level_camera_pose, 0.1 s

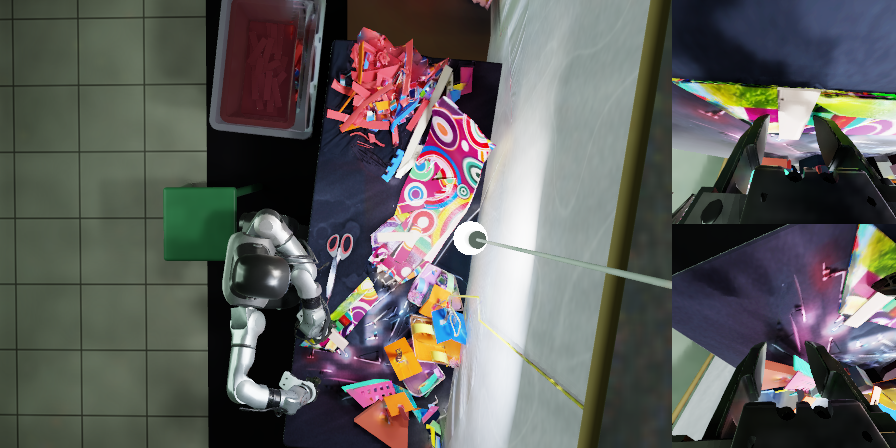R -130 1912 -549, 24 97 -11, 42 0 91, 42. L -92 1992 -391, 29 92 -26, 67 0 74, 49. Camera 2006, -3 100 -2, 100 3 0
R467978113524597489542500591042 L477998152529592474567500574049

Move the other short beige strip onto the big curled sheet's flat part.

R468978113524596489542500591042 L477998152529592474567500574021
